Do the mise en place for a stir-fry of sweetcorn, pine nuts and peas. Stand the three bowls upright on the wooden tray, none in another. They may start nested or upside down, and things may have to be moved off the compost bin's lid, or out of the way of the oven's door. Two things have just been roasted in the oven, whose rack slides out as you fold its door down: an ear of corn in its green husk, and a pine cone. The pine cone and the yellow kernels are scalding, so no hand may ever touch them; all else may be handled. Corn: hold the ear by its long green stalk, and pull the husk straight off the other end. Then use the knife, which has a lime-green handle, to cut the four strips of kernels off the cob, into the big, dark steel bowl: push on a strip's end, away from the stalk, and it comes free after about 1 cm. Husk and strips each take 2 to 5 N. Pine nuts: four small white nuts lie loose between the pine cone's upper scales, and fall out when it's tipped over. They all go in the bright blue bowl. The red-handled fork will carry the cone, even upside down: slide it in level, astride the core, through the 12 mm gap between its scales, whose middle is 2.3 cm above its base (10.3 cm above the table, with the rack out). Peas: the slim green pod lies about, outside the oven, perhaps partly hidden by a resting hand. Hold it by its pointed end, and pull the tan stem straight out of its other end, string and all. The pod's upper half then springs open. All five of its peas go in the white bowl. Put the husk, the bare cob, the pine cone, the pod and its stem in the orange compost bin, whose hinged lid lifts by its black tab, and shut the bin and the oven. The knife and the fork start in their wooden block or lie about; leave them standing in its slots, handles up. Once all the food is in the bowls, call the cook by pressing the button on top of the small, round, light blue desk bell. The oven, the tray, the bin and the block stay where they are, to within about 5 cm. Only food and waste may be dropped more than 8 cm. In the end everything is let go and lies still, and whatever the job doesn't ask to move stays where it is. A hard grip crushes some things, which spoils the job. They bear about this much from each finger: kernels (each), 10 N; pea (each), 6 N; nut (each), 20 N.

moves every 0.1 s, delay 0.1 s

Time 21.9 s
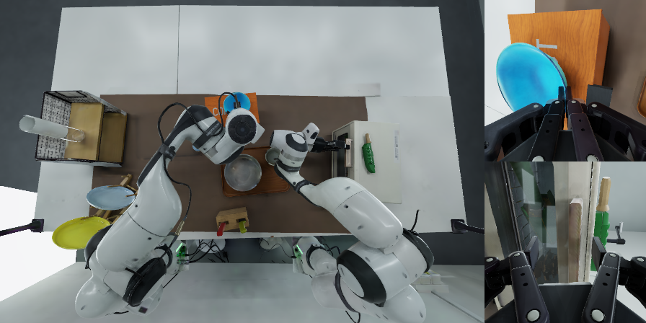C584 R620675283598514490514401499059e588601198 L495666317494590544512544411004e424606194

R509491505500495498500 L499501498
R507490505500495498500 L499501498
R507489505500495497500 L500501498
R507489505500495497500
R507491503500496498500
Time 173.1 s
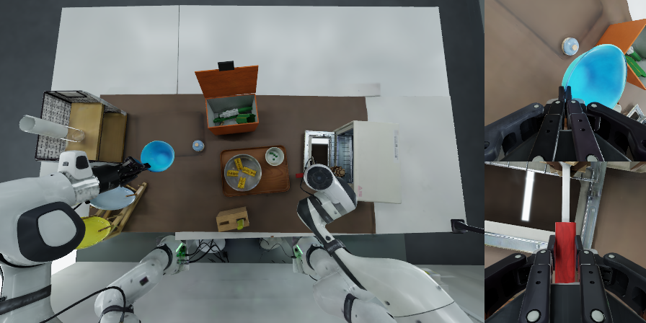C584 R592693253540592504510500401022e600578150 L413641259531590531562456565003e416584121

R496493498500501495490 L532489498500517500496
R481496498500502496490 L555482495499528499496
R468497499500503495490 L572476494499535499496
R455498500501503494490 L581473493499538498496
R447499501500502494490 L584472494499538498496
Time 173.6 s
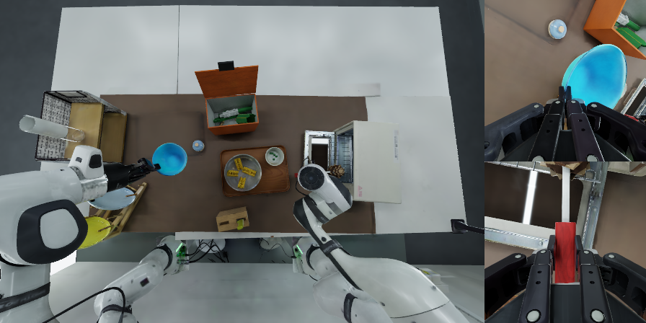C584 R586691254545589506512500401022e598578152 L431635258538590521580456542003e413583125

R445496501500501494490 L583472494498538499496
R447493500500500494490 L582472494498538500496
R458472497500493496490 L580472495498539500496
R468452494500485497490 L577473495498540501496
R479428489500476498490 L573474497498539502496
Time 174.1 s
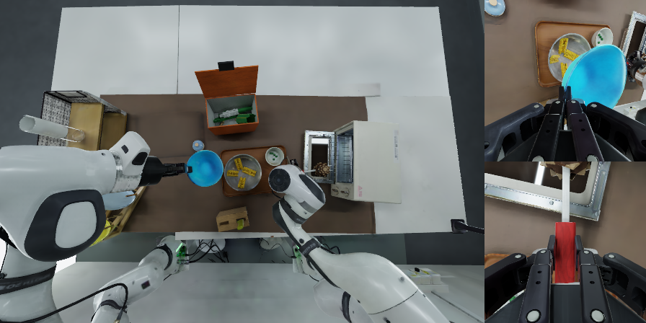C584 R568687256549587510520500402022e594579154 L463624254545589502589455500003e407580138

R487411485500470498490 L570474498498538502496
R491400479501465499490 L558478500498533501496
R492398475501463499490 L548481502498527500496
R491400472501460499490 L527488504498518500496
R490405470500458499490 L512494504498510501496
